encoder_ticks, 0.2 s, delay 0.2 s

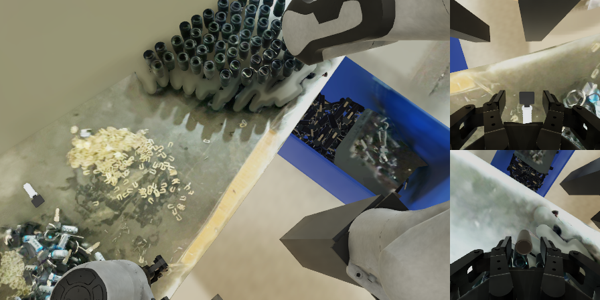R joints -15 8 -8 -150 3 158 66, 399 -401 63, 1 0 -100, -69 72 0, 40. L joints -79 -11 84 -175 45 166 96, 249 174 26, -6 -3 -100, 2 100 -3, 50. Camera 210 5 892, 15 -13 -98, -65 -76 0
1880,2136,1960,337,2087,3847,2794,40,1150,1925,3007,54,2562,3939,3145,50

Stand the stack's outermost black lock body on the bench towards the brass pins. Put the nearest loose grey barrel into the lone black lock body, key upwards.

1874,2168,1965,347,2096,3868,2771,40,1122,1951,3018,54,2543,3949,3130,50
